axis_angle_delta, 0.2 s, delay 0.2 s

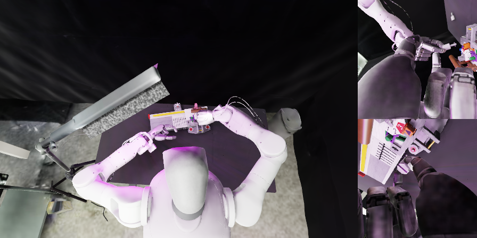R 502 -85 155, 38 24 -89, 5 -97 -24, 18, tips -42 -82 196, -42 -109 197, -26 -79 97, -5 -80 91, 14 -85 82. L 391 63 200, -20 -96 -20, 91 -10 -41, 36, tips -45 79 194, -44 126 194, -22 83 95, -3 85 90, 15 90 78. Camera 7 29 1301, 40 1 -91, 1 -100 -1

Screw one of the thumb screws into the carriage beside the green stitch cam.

right position: 3.2 5.6 -4.1; rotation: -0.67 -0.56 0.50 12.6; gripper: 0.0; thumb: 0.0 0.0 0.0; ring: 0.0 0.0 0.0
left position: 0.0 0.0 0.0; gripper: 3.8; thumb: 0.0 0.0 0.0; index: 0.0 0.0 0.0; middle: 0.0 0.0 0.0
